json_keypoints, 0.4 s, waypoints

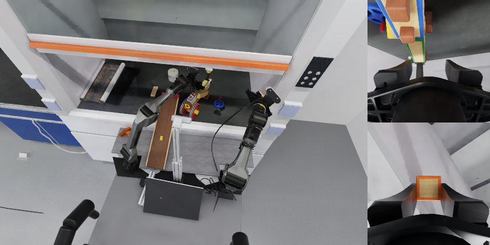R 261 -349 389, 93 -17 -34, 34 78 53, 31. L 494 -17 193, 70 -26 -66, 36 93 1, 59. Camera -461 -101 1108, 57 10 -82, 17 -98 1
{"right": {"points": [150.2, -328.2, 429.2, 252.6, -368.8, 375.3, 269.8, -329.2, 402.0]}, "left": {"points": [410.1, 14.8, 272.6, 508.3, 20.0, 193.3, 479.7, -53.7, 192.4]}}

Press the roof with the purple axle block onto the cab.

{"right": {"points": [150.4, -329.6, 430.4, 255.2, -363.2, 379.3, 267.2, -335.7, 397.9]}, "left": {"points": [436.2, 76.7, 292.0, 540.2, 77.3, 220.0, 509.4, 3.3, 219.6]}}
